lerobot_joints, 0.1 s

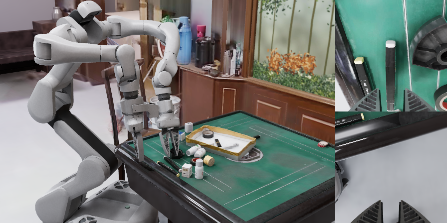R joints 63 -80 -117 -117 74 -79 11, 446 -390 150, 14 -4 -99, 62 -78 11, 22. L joints -41 17 116 -97 53 -24 -35, 486 -136 56, 29 -36 -89, 66 74 -9, 31. Camera 1032 -1661 847, -33 88 -34, 94 35 0
{"right_j1.pos": 63.3, "right_j2.pos": -80.0, "right_j3.pos": -117.3, "right_j4.pos": -116.6, "right_j5.pos": 74.2, "right_j6.pos": -79.3, "right_j7.pos": 10.9, "right_grip.pos": 18, "left_j1.pos": -41.1, "left_j2.pos": 16.9, "left_j3.pos": 116.4, "left_j4.pos": -97.2, "left_j5.pos": 52.7, "left_j6.pos": -24.2, "left_j7.pos": -34.8, "left_grip.pos": 25}

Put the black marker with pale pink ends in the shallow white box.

{"right_j1.pos": 63.3, "right_j2.pos": -80.0, "right_j3.pos": -117.3, "right_j4.pos": -116.6, "right_j5.pos": 74.2, "right_j6.pos": -79.3, "right_j7.pos": 10.9, "right_grip.pos": 20, "left_j1.pos": -37.6, "left_j2.pos": 14.2, "left_j3.pos": 116.4, "left_j4.pos": -92.0, "left_j5.pos": 55.1, "left_j6.pos": -24.0, "left_j7.pos": -33.2, "left_grip.pos": 26}
